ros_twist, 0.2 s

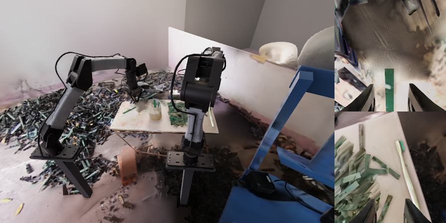R 311 -401 178, 43 -12 -89, -28 -96 0, 28. L 380 20 62, 4 -2 -100, -67 -74 -2, 33. Camera -396 -239 599, 78 6 -63, 8 -100 0

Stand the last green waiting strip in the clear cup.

right_twist: {linear: {x: 0.000, y: 0.000, z: 0.000}, angular: {x: 0.00, y: 0.00, z: 0.00}}
right_gripper: {position: 0.028}
left_twist: {linear: {x: 0.003, y: 0.000, z: -0.001}, angular: {x: -0.02, y: -0.02, z: -0.01}}
left_gripper: {position: 0.033}
